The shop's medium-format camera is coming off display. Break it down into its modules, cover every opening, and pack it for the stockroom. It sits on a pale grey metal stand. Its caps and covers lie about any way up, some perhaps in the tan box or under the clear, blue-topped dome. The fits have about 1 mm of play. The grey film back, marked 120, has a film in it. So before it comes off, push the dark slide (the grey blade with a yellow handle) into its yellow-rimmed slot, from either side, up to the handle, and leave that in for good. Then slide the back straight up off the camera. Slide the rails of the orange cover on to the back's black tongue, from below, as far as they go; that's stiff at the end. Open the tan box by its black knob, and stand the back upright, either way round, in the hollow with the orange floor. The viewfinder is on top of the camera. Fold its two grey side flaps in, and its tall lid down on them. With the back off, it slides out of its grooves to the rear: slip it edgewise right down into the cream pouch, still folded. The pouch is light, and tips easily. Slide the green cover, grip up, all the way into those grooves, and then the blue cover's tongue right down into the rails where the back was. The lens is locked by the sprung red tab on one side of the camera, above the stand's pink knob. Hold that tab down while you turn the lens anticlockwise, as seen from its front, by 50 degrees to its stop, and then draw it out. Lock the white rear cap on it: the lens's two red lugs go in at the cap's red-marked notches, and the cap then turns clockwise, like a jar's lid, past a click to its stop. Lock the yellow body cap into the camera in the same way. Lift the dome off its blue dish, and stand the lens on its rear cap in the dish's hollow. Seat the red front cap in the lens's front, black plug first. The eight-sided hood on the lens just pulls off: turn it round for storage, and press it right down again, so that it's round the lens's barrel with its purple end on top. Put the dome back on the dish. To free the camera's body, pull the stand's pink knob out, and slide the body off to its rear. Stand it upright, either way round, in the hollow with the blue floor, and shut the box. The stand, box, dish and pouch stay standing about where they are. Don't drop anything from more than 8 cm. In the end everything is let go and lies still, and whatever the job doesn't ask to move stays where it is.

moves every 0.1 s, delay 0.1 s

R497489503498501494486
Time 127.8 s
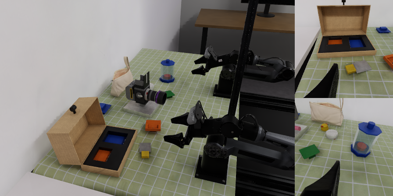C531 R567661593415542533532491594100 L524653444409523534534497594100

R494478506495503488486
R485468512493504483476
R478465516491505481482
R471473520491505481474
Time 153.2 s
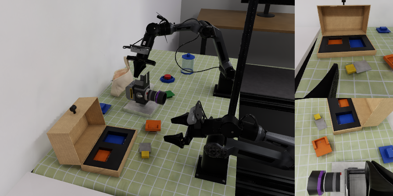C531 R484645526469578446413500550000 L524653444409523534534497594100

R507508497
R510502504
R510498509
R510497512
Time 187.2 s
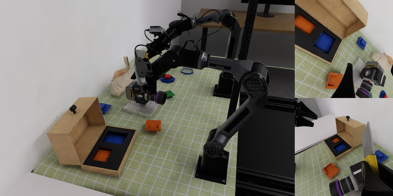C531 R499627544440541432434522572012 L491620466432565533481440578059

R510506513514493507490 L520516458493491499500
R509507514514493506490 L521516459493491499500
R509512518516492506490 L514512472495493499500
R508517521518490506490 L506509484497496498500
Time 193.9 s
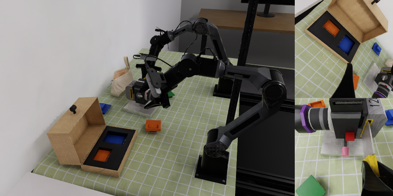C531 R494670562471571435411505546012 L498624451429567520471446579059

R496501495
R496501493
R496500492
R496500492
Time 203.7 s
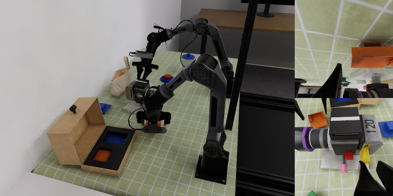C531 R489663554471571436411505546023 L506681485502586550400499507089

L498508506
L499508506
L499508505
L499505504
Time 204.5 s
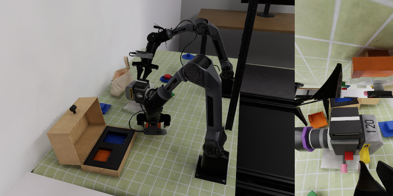C531 R489663554471571436411505546023 L506685488502587550400498506089

L499502501
hold
hold
hold
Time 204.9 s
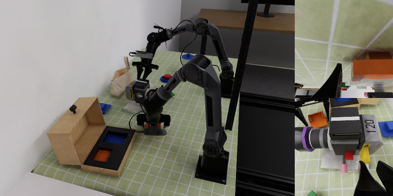C531 R489663554471571436411505546023 L506686488501587550400498506089

L499500500500499501460
L499500500500499501460
L500500501500500501460
L500500501500500500460
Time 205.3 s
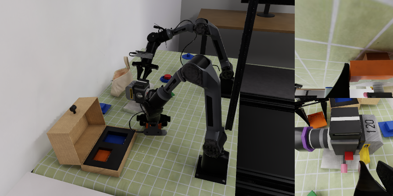C531 R489663554471571436411505546023 L506686488501587550400498505067

L500500500500500500460
L500500500500500500460
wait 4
R500491508501506501500 L500488500
R500481515501511502500 L500476500
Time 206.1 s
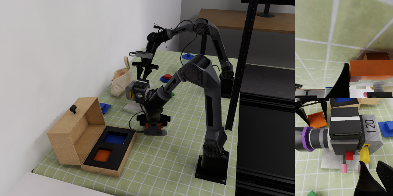C531 R490663554471571436411505546023 L506686488501587550400498505067

R497474526501519503500 L495473500499504506490
R492471533501524504500 L491473501498509511490
R490472537500526504505 L486482501496513516490
R490472538499526504505 L483488501495516518490
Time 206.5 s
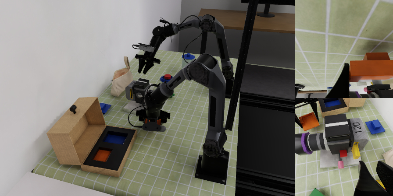C531 R490654562458570443421503561024 L505680488498588548401492510067

R492473538499526504500 L481492501495516520490
R493473538498526504500 L479493502495517522490
R494472538497526505500 L477492503495517522490
R495472539497527505500 L476491503495517522490
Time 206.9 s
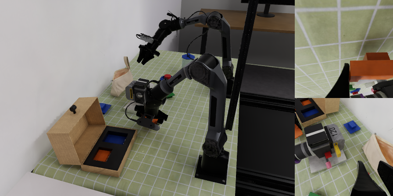C531 R489646573443568454438501578027 L502679489491589545406478526067

R497471539496526506500 L476490504495517522490
R499471538496526507500 L477490504494517522490
R501470538495526508505 L477490505494517522490
R503470537495526508505 L476489506494517522490
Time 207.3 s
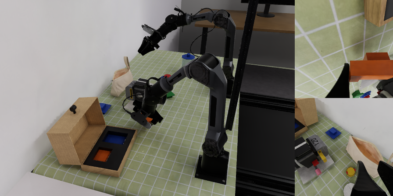C531 R490636586428563471464502593028 L496677490479588542421459546067

R504468537494525509500 L476487507494517522490
R506468537493525510500 L476486508494517522490
R508468536493524510500 L476485508494517522490
R509468535493524511500 L476484509494517523490
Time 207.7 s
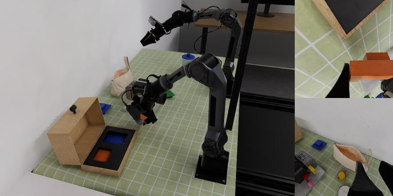C531 R494627597417555488489506599032 L491674492468585541441448562068

R511467534492523512500 L477483510494517523490
R513467533492523513500 L477482511494517523490
R515466532492523513500 L478480512494517523490
R517465531491522514500 L478479513494517523490
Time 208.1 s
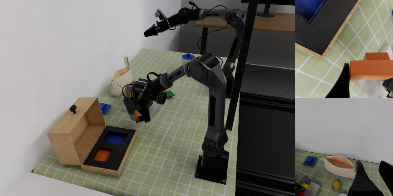C531 R499617607410544505512514598032 L486671495459580542466443575068

R519466529491521515500 L478478514494517523490
R520467528492521516500 L479477514494516523490
R522467526491520517505 L480475515494516523490
R523466525490520518505 L480474515494516523490
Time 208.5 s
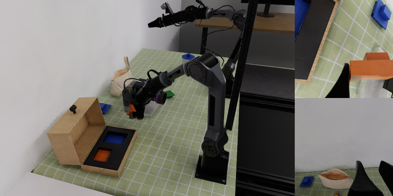C531 R505608614408532521530527592033 L482667499450574545492444583068

R525467522490518518500 L481473516494516524490
R525467520490517519500 L482472517494516524490
R527468518490516520500 L484471518494515524490
R528469517490516520500 L484470519494516524490
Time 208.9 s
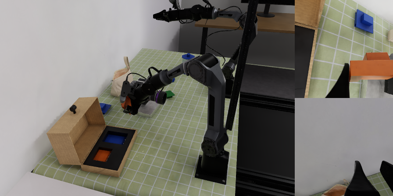C531 R512599619408520534539542582036 L479663503444567549516450585068

R528470514490515521500 L485469520494515524490
R528472512490513522500 L486468520495515525490
R528473507489511523500 L488467521495515525490
R527475503489509523500 L490466521495515525490
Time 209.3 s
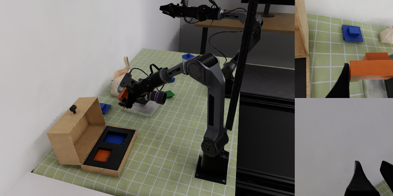C531 R522590623413503549540562568036 L477657508439557555543465583068

R526476498490507523505 L491465522495514525490
R525477496491506523505 L492465522495514525490
R523480492490503523500 L493464522495514525490
R521483490489501524500 L495464522496513525490
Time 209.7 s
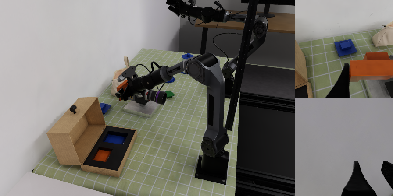C531 R530583622417489555527578556041 L476651514437547562563484576068

R516487484488498523500 L497463522497513525490
R512490480488496522500 L498462522496514526490
R506496473489492519500 L499462523497513526490
R501500469488490517500 L501461523496513526490
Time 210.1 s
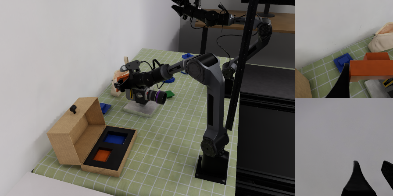C531 R533580616420478556508588546041 L476645519437538567573502568068

R495505464489487513500 L503462522497513526490
R491507461491486510500 L504462521498512525490
R493506471494490507500 L503468517499509519490
R492508471495490504500 L504469517499509519490
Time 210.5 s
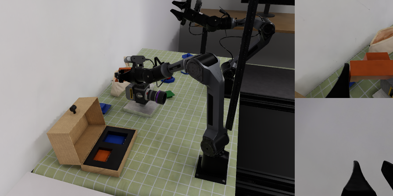C531 R531583602415473546488594533041 L477638525440526575579527554068

R491509468496489503500 L506468517499509520490
R492508472497490502500 L506470515500508518490
R491509470497490501500 L508468516500508519490
R490510466498489500500 L509466518500509521490
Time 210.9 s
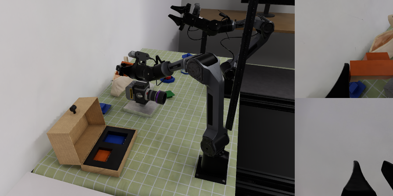C531 R528587591410474536482595526041 L479633529443520580578543546068

R492507472499491500500 L507469515501508517490
R492510472499491499500 L510468516501509519490
R491512469499490499500 L512466517500509521490
R490514465500489498500 L516463519500510525490
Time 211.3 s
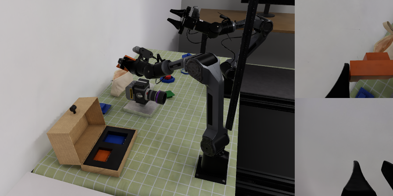C531 R526589581407475525480596521041 L481629533447513584573557537068

R492514465501490498500 L518461520500511527490
R492514466502491497500 L520461519501511527490
R493513468502491497500 L522462519501511527490
R494512471502492497500 L524462518501511527490
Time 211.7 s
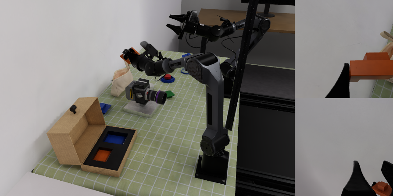C531 R524593569403477513480596518041 L485622539455503589560576527068

R495512473502493497500 L525463517501511527490
R496512476502494498500 L526463516502511527490
R497511478502494498500 L527464515502511527490
R497509482502495498500 L529465514503510527490
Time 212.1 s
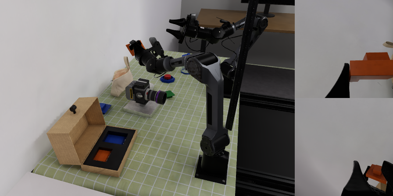C531 R524597561402481504481597517041 L491615544467495594540590519068

R497507482502496499500 L531466513503510526490
R497507483503496499500 L532467512504510526490
R497507485503497499500 L532468511504510526490
R497505489502498499500 L532470510505510525490
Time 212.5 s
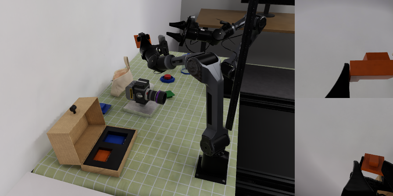C531 R524599556402482499482597516041 L498610548478488597519597516068

R497503492 L529473508505509522490
R497503494 L525476506505507519490
R497502495 L517481503504505513490
R498502497 L515482501504504511490
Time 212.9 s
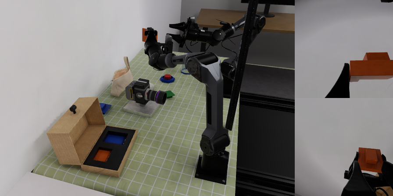C531 R524600554401483496483597516041 L506604551491482598496598517068

R498501498 L514483501504504509490
R498501498 L514483501504504509490
R497501498 L514483501504504509490
R497501498502500500500 L513483500504504508490
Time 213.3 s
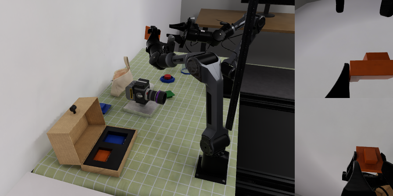C531 R524600553401483496483597516041 L509603552495481598488598518068

R497501498 L513484500504504508490
R497501497 L513484501504504508490
R497502498 L510485500504503506490
R497502498 L508486499503503504490
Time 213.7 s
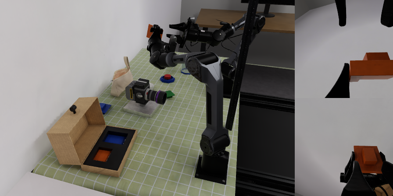C531 R524601553401484496483597516041 L511602552499480598482596520068

R497502498 L505487499503502503490
R497502498 L505487499503502502490
R497502498 L504488498503502501490
R497502498 L504488498503502501490
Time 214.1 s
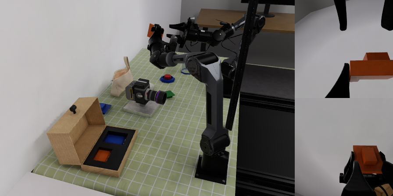C531 R524601553401484496483597516041 L512601553500480598480596520068

R497502498 L504488498503502501490
R497503498 L504488498503502501490
R497503498 L504488498503501501490
R497503498 L503488498503501501490
R497502498 L503488498503501501490
R496502498 L503488498503501501490
R497501498 L503488498503501501490
R498500499 L503488498503501501490
R498500499 L503488498503501501490
R498500499 L503489498503501501490
R498500499 L503491498
R498500499 L503493498
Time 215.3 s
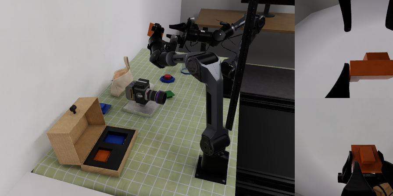C531 R524601553401484496483597516041 L512600553501479598480596521068

R498500499 L502494498
L502494499
L502494498
L502494498
L502495498
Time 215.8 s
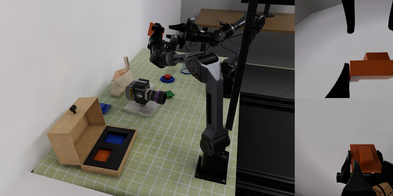C531 R523601553401484495484597517041 L512600553501479598479596521068

R500498500 L501495498
R500498501 L501495498
L502495498
L501495498
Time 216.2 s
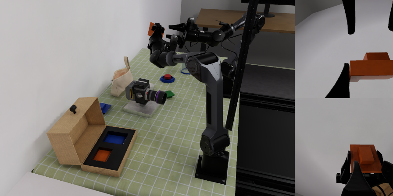C531 R523601553401484496483597517041 L512600553501479598479596521068

R490499500 L501495498
R483499500 L501495499
R479499499500499501500 L501495498
R485498498 L501495498
R488497498 L501495499
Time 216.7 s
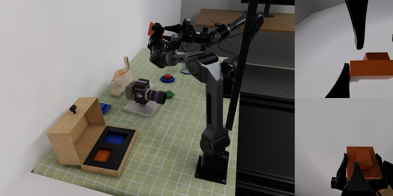C531 R519603553401485496484597519041 L512600553501479598479596521068

R489496498 L501495498
R489497499 L501495498
R490497499 L501495499
R492497499 L501495498
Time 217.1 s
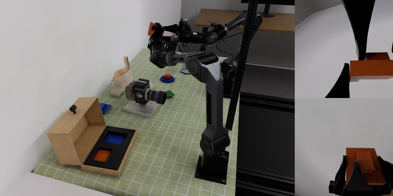C531 R514603553401484495483597519041 L512600553501478598479595521068

R492497499 L501496498
R492496499 L501496498
R492496499 L501496498
R495496500 L501496498
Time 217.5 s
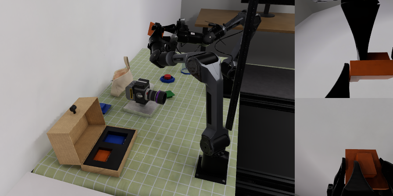C531 R512602552401484495483597519041 L512599553501478598479595521068

R497497500 L501496498
R499498500 L501496499
R499498500 L501497499
R499498500 L501497499
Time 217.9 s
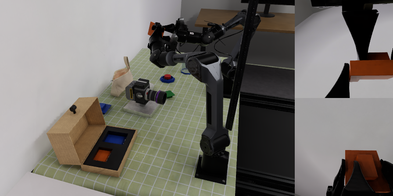C531 R511602552401484495483597519041 L512599553502478598479595522068

R500498500 L501498499
L501498499
L501498499
L501498499
L501498499
L500498499
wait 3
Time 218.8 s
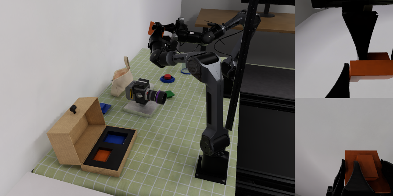C531 R511601552401484495483597519041 L512599552502478598479595522068

R500500500499499500460
R500500500499499500460
R500503501500500499474 L501497500
R500504501500500499475 L501496500
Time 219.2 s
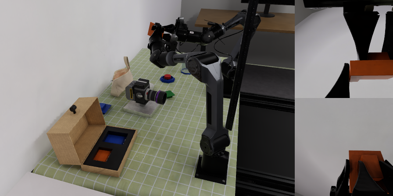C531 R511600552402483494482597518026 L512600553501479598479596521068

R500503501500500499475 L501497499
R500503501500500499475 L501497500
R500504501 L501497500
R500504501 L501497499
R500503501 L501496499
R500503501 L501497500
R500503501 L501497500
R500504501 L501496499
R500503501 L501497500
R500503501 L501497500
R500503501 L501496500
R500503501 L501497500
R500503501 L502496499
R500503501 L501496499
R500503501 L501496500
R500503501 L501497500
R500503501 L501497499
R500503501 L501496499
R500503501 L501496500
R500503501 L501496500
R500503501 L502497499
R500503501 L502496499
R500503501 L501496500
R500503501 L502496500
R500502501 L502496499
R500502501 L502496499
R500502501 L502496500
R500502501 L502496500501501500515
